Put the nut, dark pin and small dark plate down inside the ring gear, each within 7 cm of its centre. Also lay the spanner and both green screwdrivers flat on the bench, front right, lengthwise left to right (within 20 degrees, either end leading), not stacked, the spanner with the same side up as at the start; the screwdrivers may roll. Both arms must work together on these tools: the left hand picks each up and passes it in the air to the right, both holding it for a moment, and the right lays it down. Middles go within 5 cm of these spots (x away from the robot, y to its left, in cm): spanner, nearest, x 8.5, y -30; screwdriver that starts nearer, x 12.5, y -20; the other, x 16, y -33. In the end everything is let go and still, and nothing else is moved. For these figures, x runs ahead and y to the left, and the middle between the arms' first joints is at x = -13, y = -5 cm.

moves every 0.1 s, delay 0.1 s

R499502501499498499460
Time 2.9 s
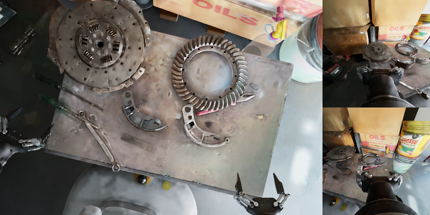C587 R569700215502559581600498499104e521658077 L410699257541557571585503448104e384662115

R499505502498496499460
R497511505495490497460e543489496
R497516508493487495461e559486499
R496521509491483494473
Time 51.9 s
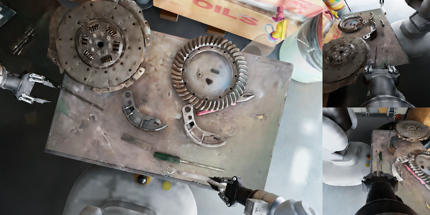C587 R542732202445581519526495596014e604607128 L400731277549585480453506412050e342633212

R513536488 L459524540497500503500
R506525491 L467527532499499502500
R499511494 L477522519
R498504494 L486514512
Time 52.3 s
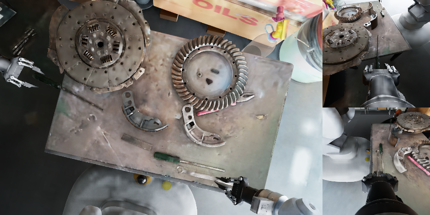C587 R546742200445582518526496596014e605609134 L387740289546586477451502413050e351642222

R497501496 L492506507e505496510
R497501496 L496502503e501493507
R497500496 L497500502
R497500496 L498499502
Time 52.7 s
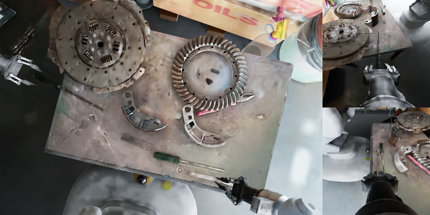C587 R547742200445582518526496596014e606609134 L386742290546586477452502412050e353642225

R497500496 L499499502
R496500496 L499499502
R496501496 L499499502
R497501496 L499499502
R497500497 L499500502
R497500497
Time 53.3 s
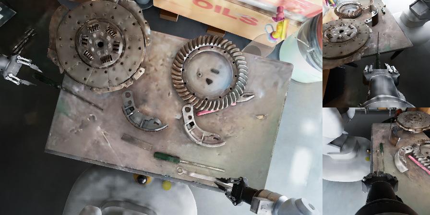C587 R546742200445582518526497596014e606609134 L385742290546586477452502412050e353642225

R498500498
R498500498
R498500497
R498500497
R497500497
R498500497
R498500498
R498500498
R498505497 L503506498499500501500
R498509497 L507512497
R497512496 L511518494499501500500
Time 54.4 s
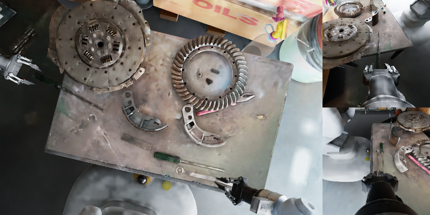C587 R546744200445581518526496596014e606609136 L387744291545586477452502412050e354643225

R498513496 L510523492
R498512496 L508520492
R499510497 L506514494e502498503
R498506497499499500514 L502507497500501500460e499494504
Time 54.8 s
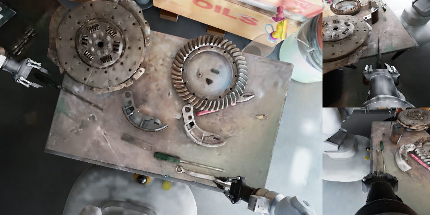C587 R546748200445582518526497596014e606610140 L391751288546586476452502412050e356645226

R498502497499499500513 L497502498500501501460
R499501497499500500512 L497499500500500501460
R499501497 L498499499500500500478
R499501497 L500500499500500500478
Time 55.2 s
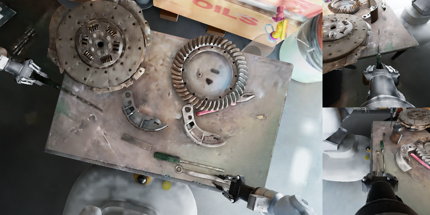C587 R546748200445582517526497597026e606611141 L391752288545586476451501413023e356644227

R499501497 L499500499500500500478
R499501497
R499501497
R499501498
R499501498
hold
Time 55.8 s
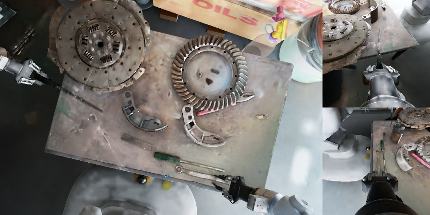C587 R546749199445582517526497597026e606611141 L391752288545586476451502413023e356644227

hold
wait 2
R500493500 L500492500
R500486500 L500485500
R500471502 L504470501
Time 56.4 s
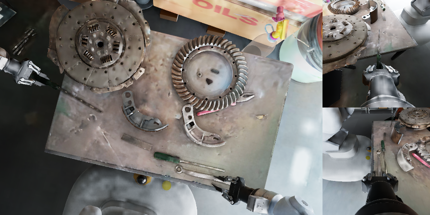C587 R546747198445582516526498597026e606610137 L390749287544586475451501413023e354642226

R500460504 L509458501
R499465507 L511463502
R499475507 L510475501
R500487504 L507488500
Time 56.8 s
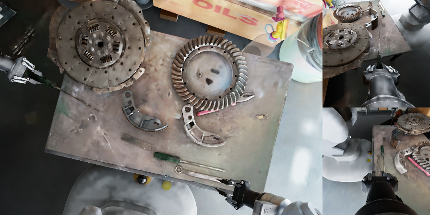C587 R545734198445582516526498597026e604607127 L393737287545586476451501413023e350637223

R501495503 L502494501e498492502
R501499502 L501498501e499494502
R501499502
R501499501 L501499502
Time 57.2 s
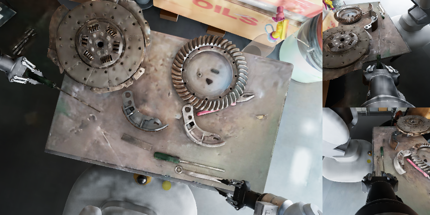C587 R545733198445582516526498597026e603607125 L393736287545586476451501413023e349635223

R501499501 L500499502
R501499502 L500499502
R501499502
R501499502
R501499502
R501499502
R501499502
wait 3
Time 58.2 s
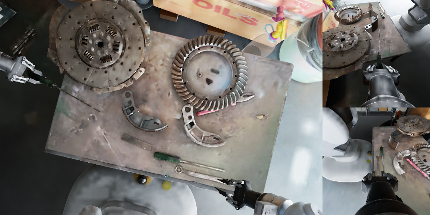C587 R546733199445582517526497597026e603607125 L393735287545586476451501413023e348634223

hold
R496496502501500500500 L505498496501499500490
R491492505 L509496491
R479483513504500500500 L520491478502497499490
R469475519506500499500 L529488469504496498490
R456469524507499499500 L540484457506496497490
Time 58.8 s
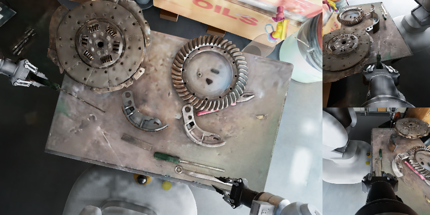C587 R539728203446582521527493596026e603607125 L400732282547587483456506410023e343629216

R448466528508499499500 L548482451506496497490
R441469529508498499500 L553483446505496497490
R438473527508498499500 L554486447505496496490
R436480526507498499500 L556489448505497497490
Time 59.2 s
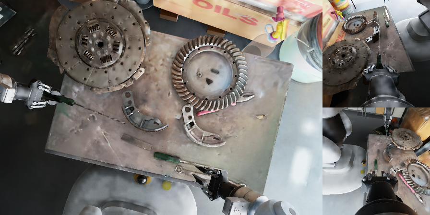C587 R519716216449581530527482595026e605609135 L419726266551586496465517408023e336619205

R435486524505498500500 L556491449504497498490
R435494521504497500500e501529571 L559494451503498497490
R436500521504498499500e492539571 L558497453503498497490
R440501518503499501500 L553498458502498498490
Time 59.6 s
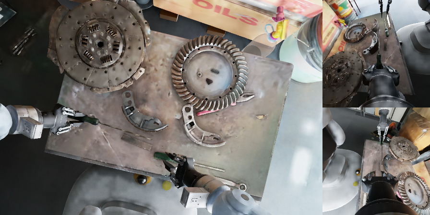C587 R495713227451579535526474593026e605616160 L440724250553585506471524407023e335617203

R447501515503498501500 L548498462502498498490
R467503511 L534498474
R478502507501500500500 L522499480500500498490e503517500
R491502504 L509500492e501510497
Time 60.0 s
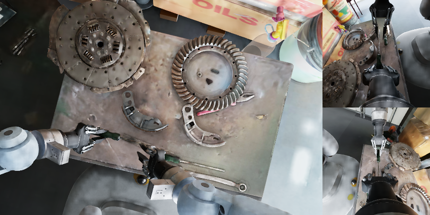C587 R479713232450578537525472593026e601625178 L454724240555583509473527408023e336622205

R496501501e497498509 L503500495
Re499495505
hold
R499501499
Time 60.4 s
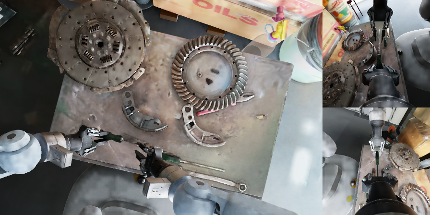C587 R479713232450578538525472593026e600626180 L455724239555583509474527407023e336624204

R498501499
hold
hold
hold
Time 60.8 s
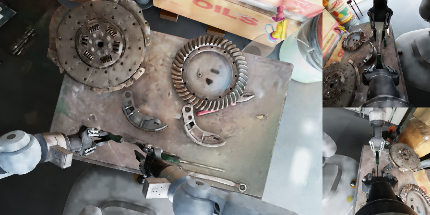C587 R478713232450578537525472593026e599626181 L455724238555583509474527407023e336624204

hold
R498505501
R495509503
R490517505
R486523507e486508527
R489520506e486502527
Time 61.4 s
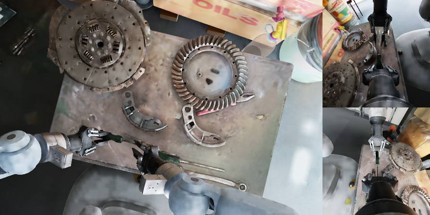C587 R474719234449578537525472593026e597629186 L455724238555583509474527407023e336624204

R494514506
R498507504501500499473
R499503501500500500473
R500501499500500500483
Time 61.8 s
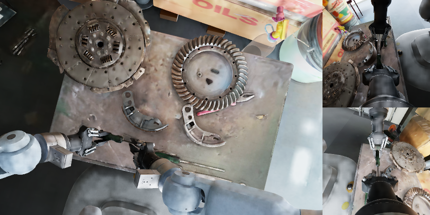C587 R473722235450578538525471592006e594630191 L455723238555583509474527407023e336624204

R500500500500500500494
R501500500500500500494
R501500500500500500494
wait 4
L500500500500500500524
L500500500500500500524
L500500500500500500521
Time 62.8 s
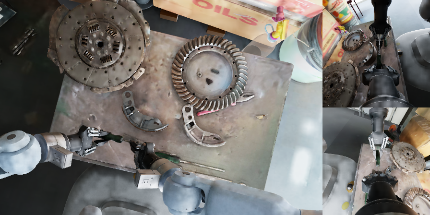C587 R473723235450578538525471592006e594630191 L455723238555583509474527407039e336624204

L500500500500500500507
hold
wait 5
R505500498 L497495499
R511500497 L493489499
